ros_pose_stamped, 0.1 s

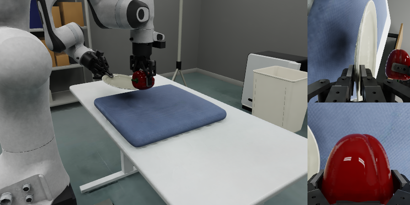R 428 -7 157, -1 0 -100, 14 -99 -1, 75. L 374 228 131, 39 -82 -42, 28 -32 90, 7. Camera 8 -799 436, 47 79 -38, 86 -51 0
right_pose: {position: {x: 0.4281, y: -0.0074, z: 0.1575}, orientation: {x: -0.997, y: -0.073, z: 0.005, w: 0.002}}
right_gripper: {position: 0.0747}
left_pose: {position: {x: 0.3740, y: 0.2277, z: 0.1311}, orientation: {x: 0.809, y: 0.234, z: 0.088, w: 0.532}}
left_gripper: {position: 0.0072}

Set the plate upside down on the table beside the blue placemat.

right_pose: {position: {x: 0.4379, y: -0.0038, z: 0.1575}, orientation: {x: -0.998, y: -0.066, z: 0.005, w: 0.002}}
right_gripper: {position: 0.0345}
left_pose: {position: {x: 0.3751, y: 0.2733, z: 0.1582}, orientation: {x: 0.774, y: 0.346, z: 0.009, w: 0.530}}
left_gripper: {position: 0.0000}
